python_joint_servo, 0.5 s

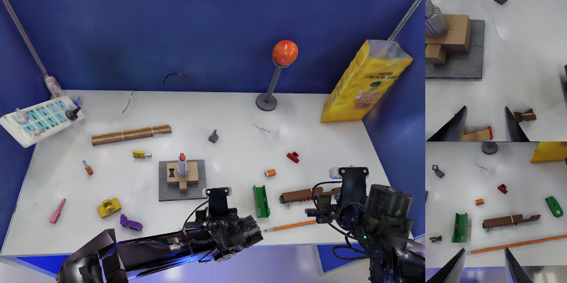R joints -12 43 57 -59 -10 -9, 233 -325 244, 70 1 -72, 1 -100 -1, 40. L joints -71 119 84 -33 -45 -64, 274 -80 66, 72 0 -69, 4 -100 4, 37. Camera -2 9 853, 54 -10 -84, -6 -99 8
right.servo_j([-0.210, 0.742, 0.990, -1.023, -0.182, -0.165])
right.gripper.move(0.040)
left.servo_j([-1.233, 2.071, 1.459, -0.569, -0.788, -1.113])
left.gripper.move(0.037)

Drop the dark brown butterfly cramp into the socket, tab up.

right.gripper.move(0.041)
left.servo_j([-1.344, 2.455, 2.106, -1.138, -0.823, -1.486])
left.gripper.move(0.038)
